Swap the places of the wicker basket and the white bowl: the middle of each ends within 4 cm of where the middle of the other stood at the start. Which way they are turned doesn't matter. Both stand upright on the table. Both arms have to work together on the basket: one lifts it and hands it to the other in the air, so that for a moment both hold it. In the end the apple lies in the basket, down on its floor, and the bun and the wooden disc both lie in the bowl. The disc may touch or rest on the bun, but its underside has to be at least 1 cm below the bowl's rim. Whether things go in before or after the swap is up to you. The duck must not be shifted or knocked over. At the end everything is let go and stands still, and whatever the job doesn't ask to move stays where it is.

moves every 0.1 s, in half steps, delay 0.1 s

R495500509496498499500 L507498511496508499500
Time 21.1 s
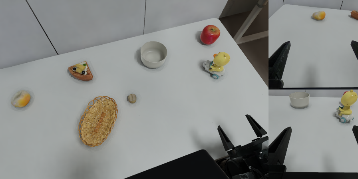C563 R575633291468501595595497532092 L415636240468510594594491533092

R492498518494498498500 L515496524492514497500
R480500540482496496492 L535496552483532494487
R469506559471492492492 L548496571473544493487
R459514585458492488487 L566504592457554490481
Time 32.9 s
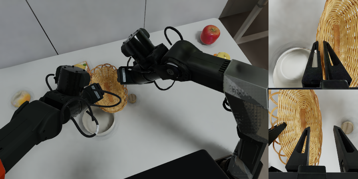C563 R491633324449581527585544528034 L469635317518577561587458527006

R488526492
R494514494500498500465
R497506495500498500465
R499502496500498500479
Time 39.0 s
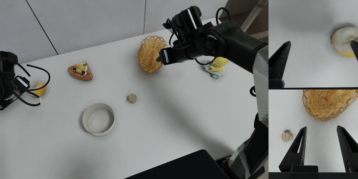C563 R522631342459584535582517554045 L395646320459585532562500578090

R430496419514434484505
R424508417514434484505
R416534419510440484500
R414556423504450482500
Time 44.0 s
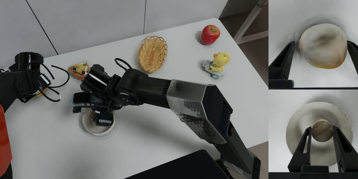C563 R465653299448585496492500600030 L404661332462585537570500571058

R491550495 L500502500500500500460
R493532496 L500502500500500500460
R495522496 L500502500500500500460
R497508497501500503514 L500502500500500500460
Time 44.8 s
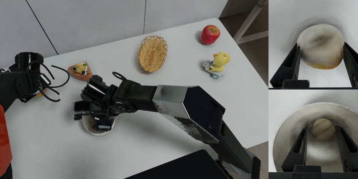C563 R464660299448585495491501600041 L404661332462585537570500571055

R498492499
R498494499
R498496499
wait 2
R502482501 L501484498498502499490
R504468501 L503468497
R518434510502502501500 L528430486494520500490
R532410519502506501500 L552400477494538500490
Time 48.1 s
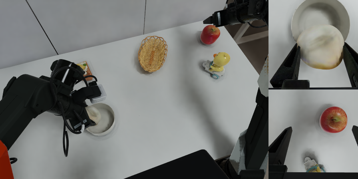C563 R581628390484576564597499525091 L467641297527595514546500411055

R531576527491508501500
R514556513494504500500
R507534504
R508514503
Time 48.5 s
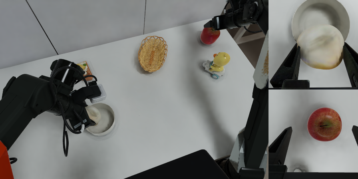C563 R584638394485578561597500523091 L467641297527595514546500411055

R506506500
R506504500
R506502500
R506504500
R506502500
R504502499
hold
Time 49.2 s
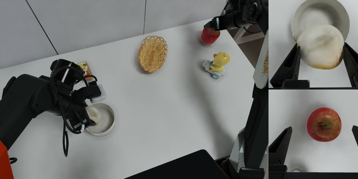C563 R585638394486578561597500522091 L467641297527595514546500411055

hold
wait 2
R504512506 L515510505
R506524513 L528518510500502500490
R506546515 L536542512500506500490
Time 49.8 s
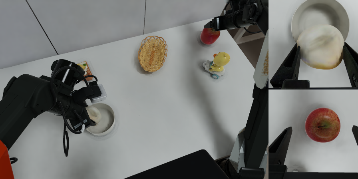C563 R585639395486577562598500522091 L469642297527595513545500411055

R504564514 L537562515500510500490
R499566508 L521566507499506502490
R499556504 L508562501
R497540503 L501542496
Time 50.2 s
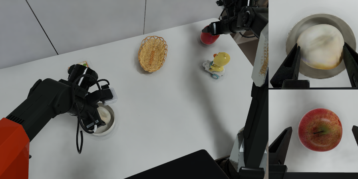C563 R586650397486578561598500522091 L474653300528595513541500409055

R497530503 L499530497
R496518501499500502460 L500514500500500500520
R496510499499500502460 L498506499500500500520
R496504499500500500460 L498506499500500500517
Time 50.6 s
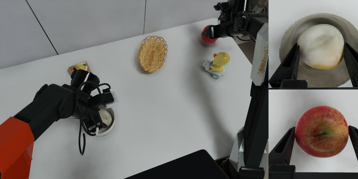C563 R586653398486578562598500522071 L474656300528595513541501409073

R496502499500500500460 L498504499
R496502499498500499460 L500504500
R496502499497500501460
hold
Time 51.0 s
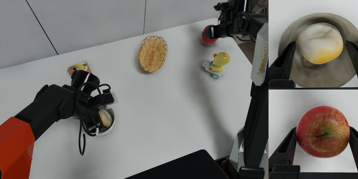C563 R586653398487578561598500521071 L474656300528595513541501409075

hold
hold
hold
hold
R498488499 L496484499
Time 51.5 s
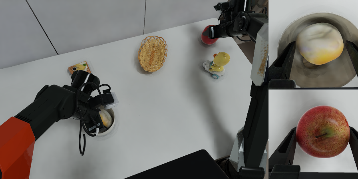C563 R586653398487578561598500521071 L474656300528595513541501409075

R496472499 L494468498
R475438494500494500490 L479434499503486499500
R453408488503490499490 L465408503506472496500
R417394476508480501490 L449406508510452491500
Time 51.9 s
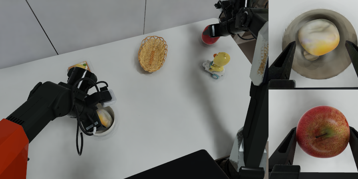C563 R583647395485581557597502523071 L471647299527595515549500413075

R395394467511474499490 L440422514513438487500
R377412452508466501490 L437440511510446491500
R368426447510460501490 L440448509509460492500
R364456441510456501490 L455460508506476496500
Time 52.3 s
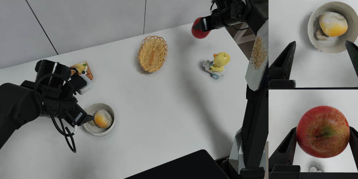C563 R563633388474579556591501542071 L460634302525592531577500436075

R362476439508454501490 L468472506503486499500
R363496437506458502490 L485486501500494500500
R362508441506462502490 L494494500
R373520444502470501490
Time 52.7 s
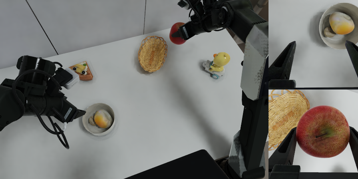C563 R539634378460577549577500564071 L456630302524591534580501441075

R384528448500478500490
R416538461500486500490
R438546471498488499490
R468544483498494499490
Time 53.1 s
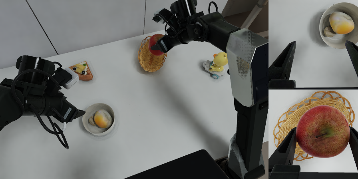C563 R521642370454578543569501572071 L456630302524591534581501441075

R485540495
R495532496
R496524499
R498508499503500499516
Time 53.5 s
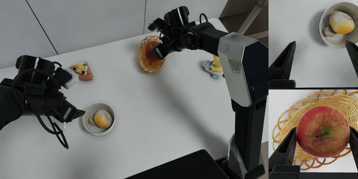C563 R520649369454579542569501573071 L456630302524591534581501441075

R498500499503500499516
R499496497502500501514
R496494499
R496494499
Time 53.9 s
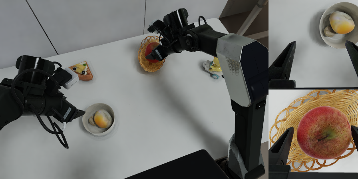C563 R520650369455579542569501572085 L456630302524591534581501441075

R496494499
R498496499
R498496499
hold
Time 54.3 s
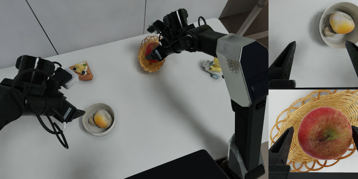C563 R520649369454578543569500573085 L456630302524591534581501441075

hold
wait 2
R503488499
R503476497
R508446496503500503500
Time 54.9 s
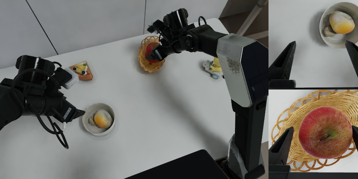C563 R520647369455578542569501573085 L455630302524591534581501441075

R511422493508500507500
R510416489514500513500
R511420485516500516500
R513442486511500510500
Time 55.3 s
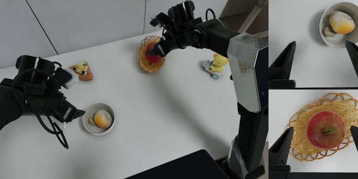C563 R520636366449573546568501574085 L455630302524591534581501441075

R511458491507502504500
R508476496
R506490500
R504498501
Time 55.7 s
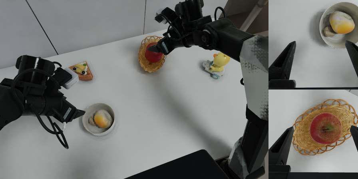C563 R521630365448570549568500573085 L455630302524591534581501441075

R504500501
R504502501
R503502503
R503500503
R504500501
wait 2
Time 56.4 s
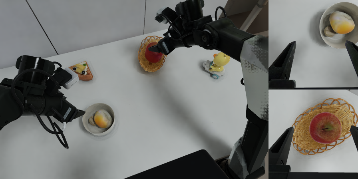C563 R522630365448570549568500573085 L455630302524591534581501441075

hold
hold
hold
hold
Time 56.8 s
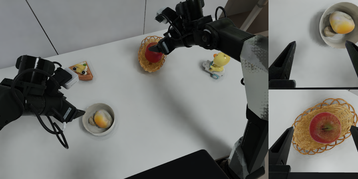C563 R522630365448570549568500573085 L455630302524591534581501441075

hold
hold
hold
hold
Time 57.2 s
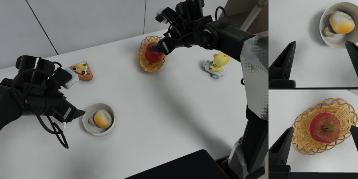C563 R522630365448570549568500573085 L455630302524591534581501441075

hold
hold
hold
hold
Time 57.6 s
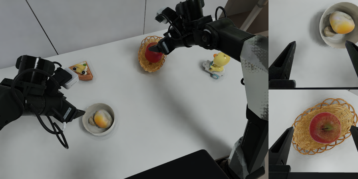C563 R522630365448570549568500573085 L455630302524591534581501441075

done
